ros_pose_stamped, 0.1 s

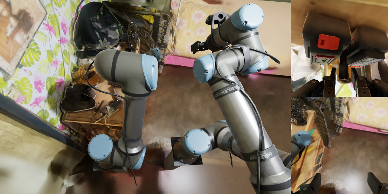R 375 -276 429, 48 2 -88, 3 -100 -1, 87. L 540 171 83, -2 83 -55, -100 -2 0, 32. Camera -169 31 988, 48 -3 -87, -5 -100 1
right_pose: {position: {x: 0.3749, y: -0.2757, z: 0.4291}, orientation: {x: -0.969, y: -0.014, z: -0.246, w: 0.008}}
right_gripper: {position: 0.0870}
left_pose: {position: {x: 0.5395, y: 0.1712, z: 0.0828}, orientation: {x: -0.630, y: 0.616, z: 0.337, w: 0.332}}
left_gripper: {position: 0.0319}

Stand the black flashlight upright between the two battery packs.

left_pose: {position: {x: 0.5394, y: 0.1652, z: 0.0979}, orientation: {x: -0.631, y: 0.615, z: 0.336, w: 0.333}}
